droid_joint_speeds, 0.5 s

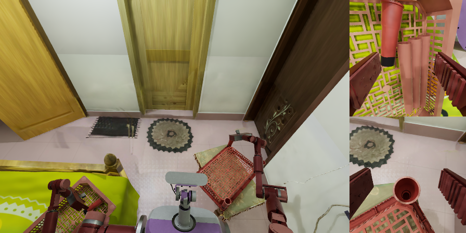R joints -11 66 86 -51 39 58 -29, 856 -456 236, 67 15 -73, 23 -97 1, 68. L joints 58 52 -110 -103 -56 115 39, 212 655 195, -6 -27 -96, -60 -76 25, 56. Camera -83 31 1427, 69 4 -72, 7 -100 1

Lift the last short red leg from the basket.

[0.00, 0.00, 0.00, 0.00, 0.00, 0.00, 0.00, 0.26, -0.02, 0.00, 0.11, 0.15, 0.05, -0.11, 0.19, 0.39]
